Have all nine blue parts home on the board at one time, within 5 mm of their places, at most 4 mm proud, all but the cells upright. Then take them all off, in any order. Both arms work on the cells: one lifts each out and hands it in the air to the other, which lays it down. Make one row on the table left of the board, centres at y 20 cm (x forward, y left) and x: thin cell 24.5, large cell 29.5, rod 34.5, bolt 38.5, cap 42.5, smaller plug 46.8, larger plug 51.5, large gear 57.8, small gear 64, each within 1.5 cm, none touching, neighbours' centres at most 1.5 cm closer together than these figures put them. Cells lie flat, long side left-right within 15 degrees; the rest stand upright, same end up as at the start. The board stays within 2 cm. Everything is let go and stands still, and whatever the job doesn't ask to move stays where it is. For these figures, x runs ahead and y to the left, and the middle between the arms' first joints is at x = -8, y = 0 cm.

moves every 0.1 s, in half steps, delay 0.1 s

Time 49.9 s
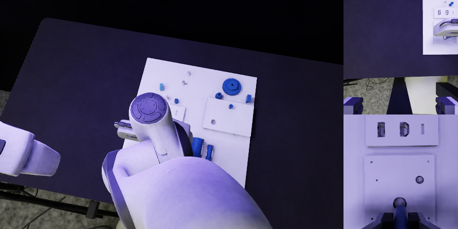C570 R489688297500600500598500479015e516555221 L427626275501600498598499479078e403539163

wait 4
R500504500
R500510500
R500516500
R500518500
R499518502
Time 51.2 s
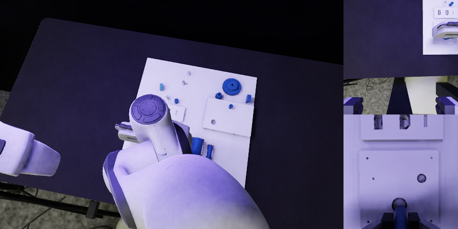C570 R489691297500600499598499480015e516556223 L427626275501600498598499479078e403539163

R498510506
R498508506
R498506508
R498506508
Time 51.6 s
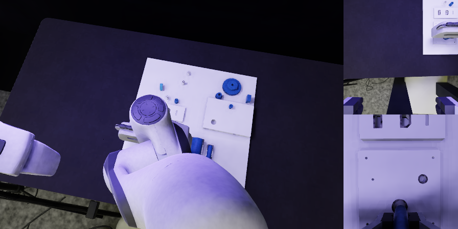C570 R488692297500600498598499480015e516557224 L427626275501600498598499479078e403539163

R497504510
R499506510
R499506510
R500506508
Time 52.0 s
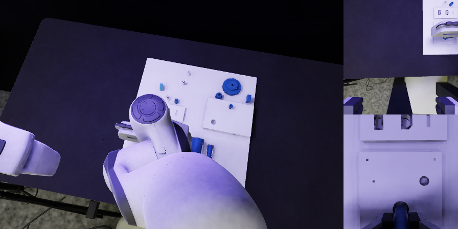C570 R488693298500600499598499480015e515557224 L427626275501600498598499479078e403539163

R500504506
R499504504
R499502504
R499502504
hold
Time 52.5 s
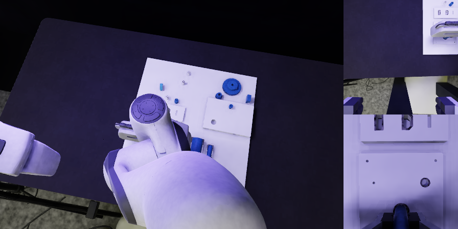C570 R488693298500600499598500480015e515558224 L427626275501600498598499479078e403539163

hold
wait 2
R500504500
R501508498
R503512497
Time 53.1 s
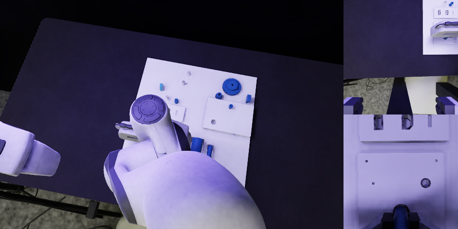C570 R488694298500600499598500480015e515558225 L427626275501600498598499479078e403539163

R504514493
R504512493
R502508492
R502508492
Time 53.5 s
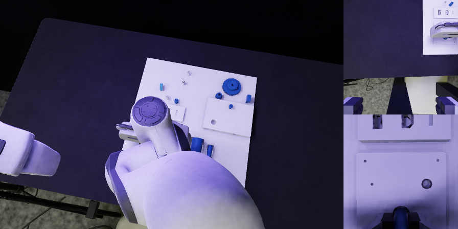C570 R488695298500600500598500480015e515559225 L427626275501600498598499479078e403539163

R502508492
R502508492
R502508492
R502508492
R502508492
R501504496
R500498500
R500498500499500497518
R500498500499500497518
R500498500498500499517
hold
R502502494
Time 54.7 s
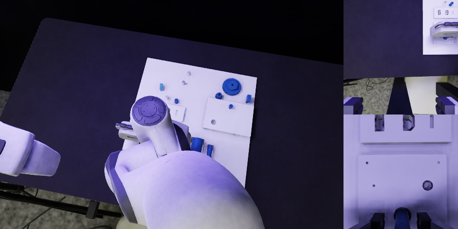C570 R488694299499600501598501480032e515559225 L427626275501600498598499479078e403539163

R502502494
R502502494
R502500494
R502486494
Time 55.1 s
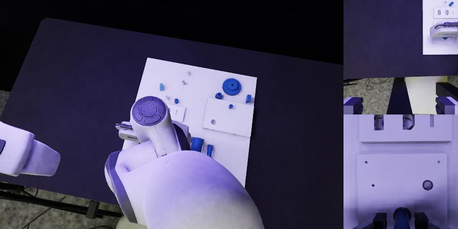C570 R488695298500600501598501480029e515559225 L427626275501600498598499479078e403539163

R502472492
R511440499
R520410504
R547416517
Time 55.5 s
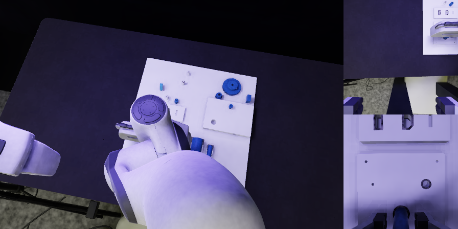C570 R488693298500600499598500480029e516558224 L427626275501600498598499479078e403539163

R571434526
R590462532
R573482523
R569494526
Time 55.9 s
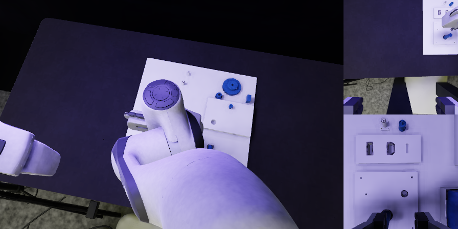C570 R496684303501600500598499479029e519554221 L427626275501600498598499479078e403539163

R566496531
R572496539
R557498532
R560502535
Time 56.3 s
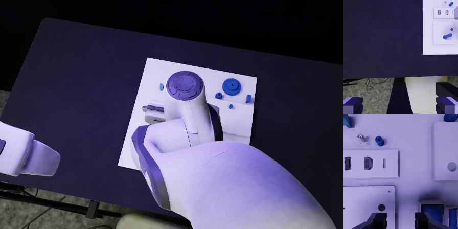C570 R507683307502600500598498479029e523554222 L427626275501600498598499479078e403539163

R563504539
R572504543
R556504536
R560504537
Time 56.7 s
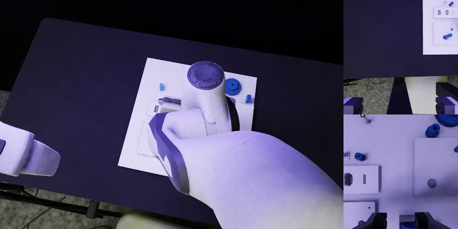C570 R519683313502600500598498479029e527556225 L427626275501600498598499479078e403539163

R563502540
R572502545
R555502538
R559502539500500506500
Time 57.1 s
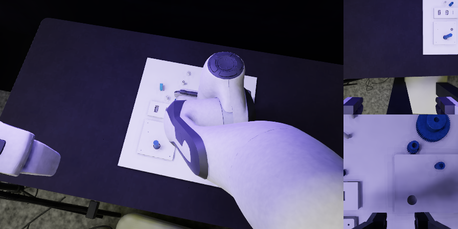C570 R527684317503600500598497480029e530558227 L427626275501600498598499479078e403539163

R557502539500500506500
R557502539500500506500
R550502534500500506500
R542506532500500508500
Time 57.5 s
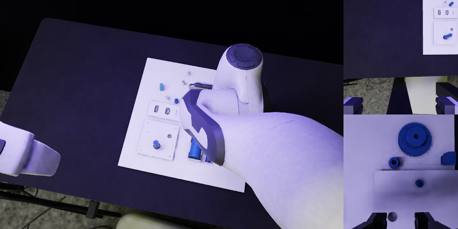C570 R538684323504600500598497480029e534561230 L427626275501600498598499479078e403539163

R532510527500500508500
R526512523500500508500
R521512519500500508500
R516510517500500508500
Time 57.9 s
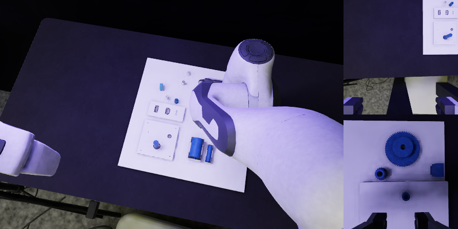C570 R544685326503600500598497479029e536564232 L427626275501600498598499479078e403539163

R512506514500500508500
R509508511500500508500
R505510510502500507500
R504514508502500507500
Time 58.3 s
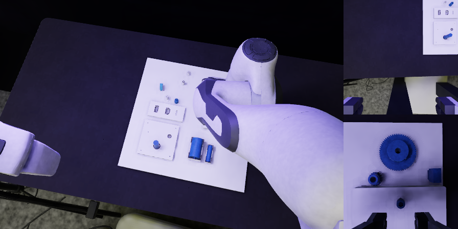C570 R546686328503600499598497479029e537566233 L427626275501600498598499479078e403539163

R502512507502500507500
R502508507502500507500
R501502509502500507500
R501498509502500507500
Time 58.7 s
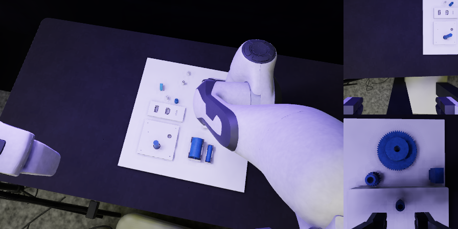C570 R546688328503600499598497479029e538567234 L427626275501600498598499479078e403539163

R502498507504500508500
R500498506502500507500
R501498504502500507500
hold
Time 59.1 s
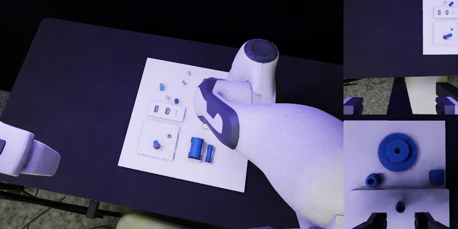C570 R547688328502600499598498479029e538567234 L427626275501600498598499479078e403539163

hold
hold
R496502501
R496502501
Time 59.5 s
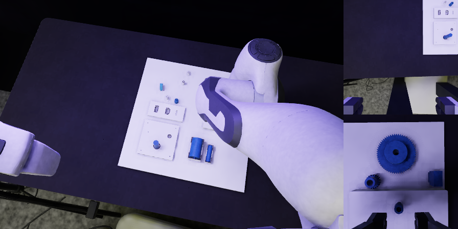C570 R547688328500600500598500479029e538567234 L427626275501600498598499479078e403539163

hold
hold
hold
hold
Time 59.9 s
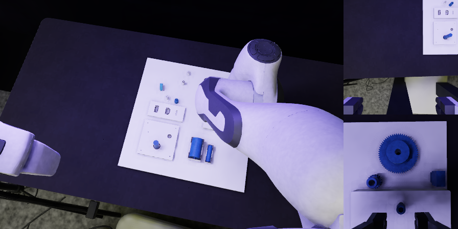C570 R547688329500600500598500479029e538567234 L427626275501600498598499479078e403539163

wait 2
R500512500
R500522500
R500528500
R500530500
R499526502
R499522502
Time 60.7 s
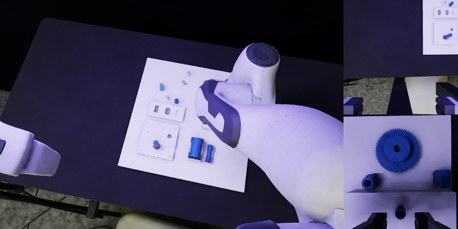C570 R547692328500600500598500479029e539569235 L427626275501600498598499479078e403539163

R499520504
R499516502
R501510503
R501506503
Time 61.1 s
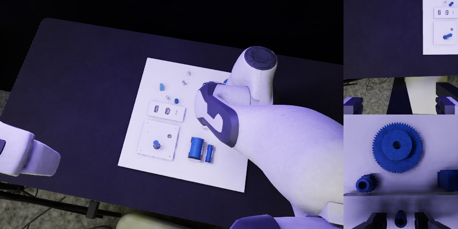C570 R547695328500600500598500479029e539571237 L427626275501600498598499479078e403539163

hold
hold
hold
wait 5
R500500500501500498471
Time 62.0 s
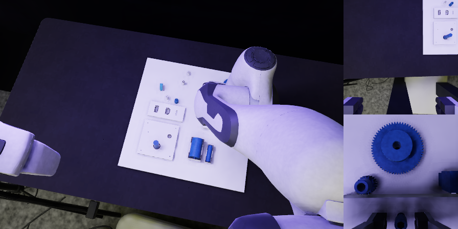C570 R547695329500600500598500479029e539572237 L427626275501600498598499479078e403539163

R500500500501500498471
R500500500501500498485
R500500500501500498490
R500500500501500498490
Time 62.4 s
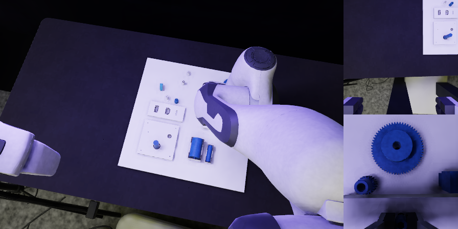C570 R547695329500600500598500479011e539571237 L427626275501600498598499479078e403539163

R500500500501500498490
R500502500
R500504500
R500504500
R500504500
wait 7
R499498496
R500490494
R500482494
R499474491
R499466491
R499456491
R498434493
R500414494
R472400481498492499490
R445394462498486499490
R420420442496478501490
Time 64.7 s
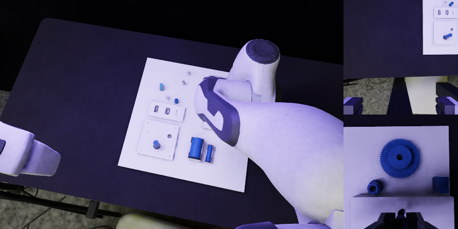C570 R545688331500600502598500480011e538568234 L427626275501600498598499479078e403539163

R407448427494474500490
R407470421494474500490
R437482432494480498490
R442484436497480497490
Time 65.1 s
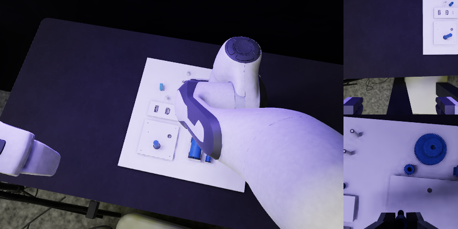C570 R531681325499600501600501491011e533561229 L427626275501600498598499479078e403539163

R442484438497478497490
R432482437499474497490
R444480445499478497490
R441478442499478497490
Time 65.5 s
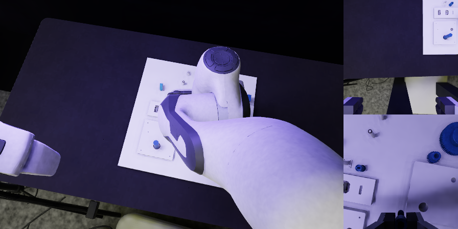C570 R521682319499600501600501500011e530558227 L427626275501600498598499479078e403539163

R439478441499478497490
R430478436499474497490
R446478445499480497490
R444482443499478497490
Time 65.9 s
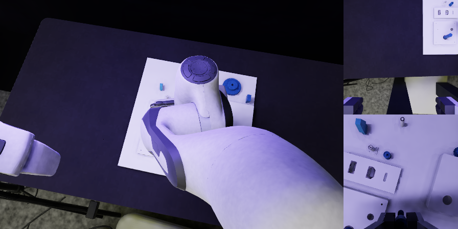C570 R510682314499600501599501510011e527556225 L427626275501600498598499479078e403539163

R448486446499478497490
R450488447499478497490
R462488453499482497490
R480498462499486497490
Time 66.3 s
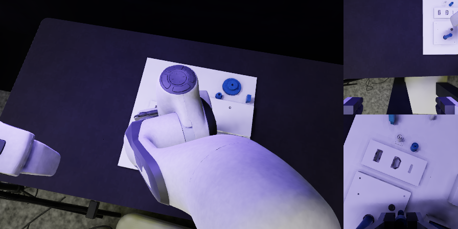C570 R500683309499600501598501519011e524555224 L427626275501600498598499479078e403539163

R494506471499490497490
R503512476499494497490
R505514478499494497490
R502518482499496497490
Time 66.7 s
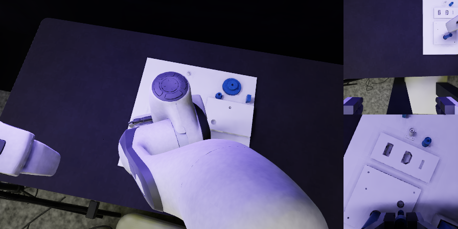C570 R498684307499600501598501522011e523555224 L427626275501600498598499479078e403539163

R501516484
R502516486
R504516489
R505516489
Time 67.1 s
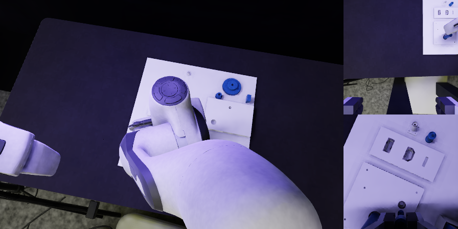C570 R497687306499600501597501523011e523557225 L427626275501600498598499479078e403539163

R505512491
R505506491
R506500494
R506498494
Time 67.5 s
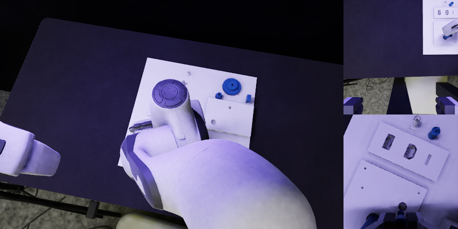C570 R497689305498600500597502523011e523558226 L427626275501600498598499479078e403539163

R506496494
R506496494
R506496494
R506496494
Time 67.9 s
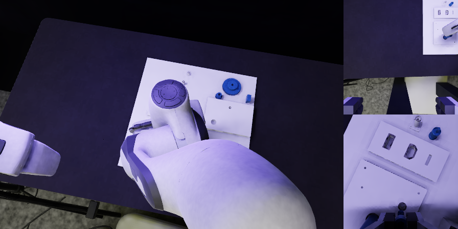C570 R497689305499600501597501524011e523558226 L427626275501600498598499479078e403539163

R504496493
R504496493
R504496493
R504494495
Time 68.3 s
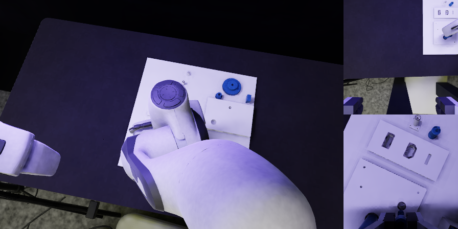C570 R498690305500600501597500524011e523558226 L427626275501600498598499479078e403539163

R503494497
R503494499
R501494498
R501494498
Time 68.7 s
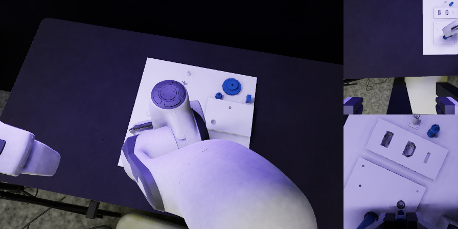C570 R498690305500600500597500524011e523558226 L427626275501600498598499479078e403539163

R499496497
hold
hold
hold
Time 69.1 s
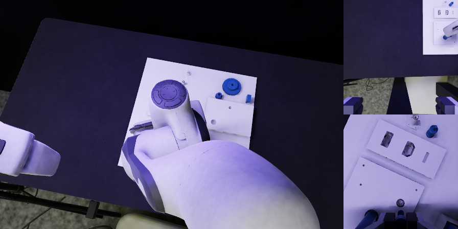C570 R498689305500600500597500524011e523557225 L427626275501600498598499479078e403539163

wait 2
R497508503
R498514508
R498518508
R498524508
R498528508
R498530508
R497530510
R496528511
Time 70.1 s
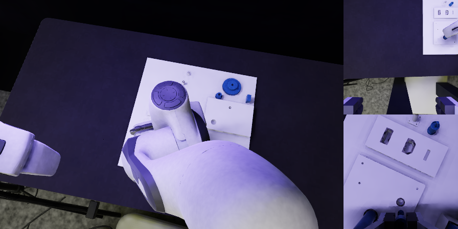C570 R498690304500600499597500524011e523557225 L427626275501600498598499479078e403539163

R496526513
R495524515
R495524517
R496522520
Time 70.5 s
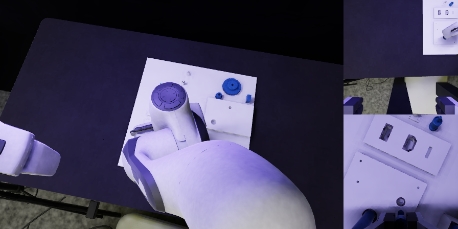C570 R498691303500600499597500524011e523558226 L427626275501600498598499479078e403539163

R495522522
R495522524
R495522524
R494522525
R494522525
R495522524
R495520524
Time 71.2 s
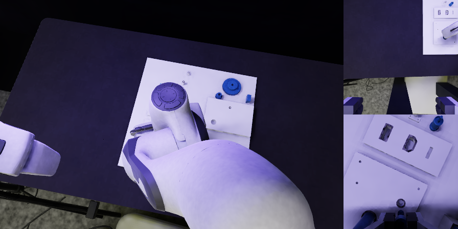C570 R498692304500600499597500524011e523558227 L427626275501600498598499479078e403539163

R495520522
R496518520
R498514514
R500508508
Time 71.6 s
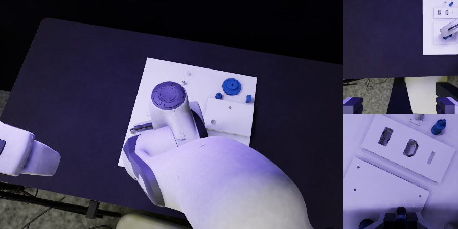C570 R498694306500600500597500524011e523560228 L427626275501600498598499479078e403539163

hold
R499496502
R499494502
R499494502
R499494502
R499494502
R499494502
R500500500
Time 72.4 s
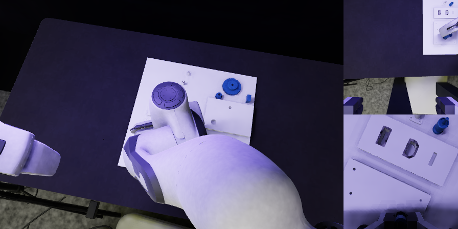C570 R498695306500600499597500524011e522561229 L427626275501600498598499479078e403539163

R501504496
R501504496
R502510492
R503516490
R503516490
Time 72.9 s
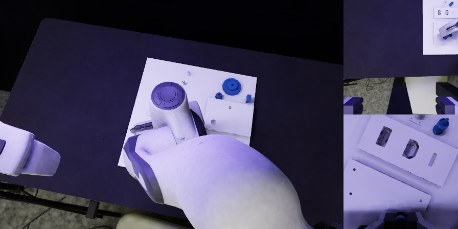C570 R498695306500600500597500524011e522561229 L427626275501600498598499479078e403539163

R501516490
R501514490
R503514490
R504514489
R504514489
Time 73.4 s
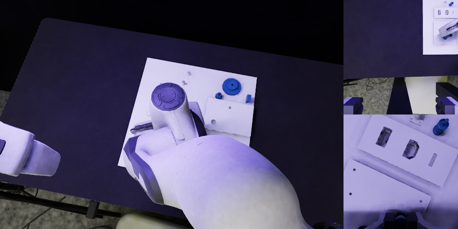C570 R498695306500600501597500524011e522561229 L427626275501600498598499479078e403539163

R503514490
R504512489
R503512490
R502512488
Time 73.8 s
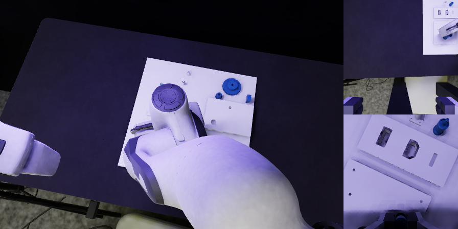C570 R498695306500600501597500524011e522561229 L427626275501600498598499479078e403539163

R502512488
R502514486
R502514486
R502514486
R502514486
R502512486
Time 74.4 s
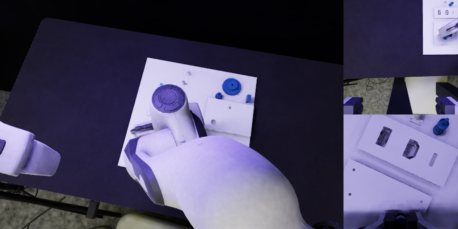C570 R498696306500600502597500524011e522562229 L427626275501600498598499479078e403539163

R502512486
R502512486
R502512486
R502512486
R502512486
R502506494
R500500500
R500500500496500499517
R500500500496500499517
R500500500496500499517
hold
R499494502
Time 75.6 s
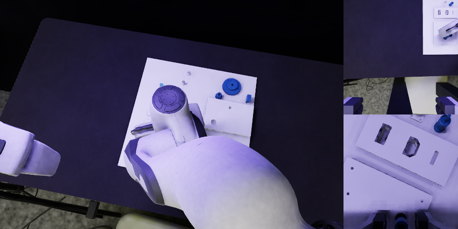C570 R498696306500600501597500524028e522562230 L427626275501600498598499479078e403539163

R499492502
R499492502
R500494500
R499482496
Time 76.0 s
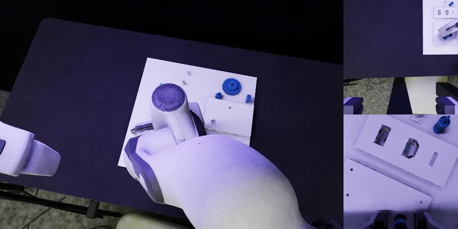C570 R498696306500600500597500524027e522562230 L427626275501600498598499479078e403539163

R500470492
R502438501
R503410509500498500500
R508418536500496500500
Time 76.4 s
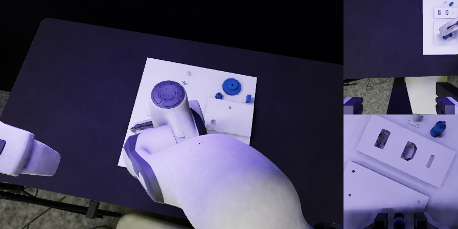C570 R498693307501600500597499524027e522561229 L427626275501600498598499479078e403539163

R511438560499494502500
R516468576499490504500
R515492561499492504500
R514508569498490506500
